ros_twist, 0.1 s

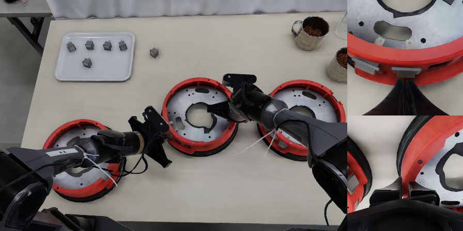R 338 -104 63, 27 -2 -96, 5 100 0, 8. L 258 98 56, 37 -41 -83, -76 -66 -1, 2. Camera 0 1 853, 38 8 -92, 6 -100 -7

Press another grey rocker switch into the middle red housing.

right_twist: {linear: {x: 0.002, y: 0.004, z: 0.000}, angular: {x: 0.00, y: 0.00, z: 0.00}}
right_gripper: {position: 0.000}
left_twist: {linear: {x: -0.027, y: 0.047, z: -0.006}, angular: {x: 0.01, y: 0.00, z: -0.06}}
left_gripper: {position: 0.002}
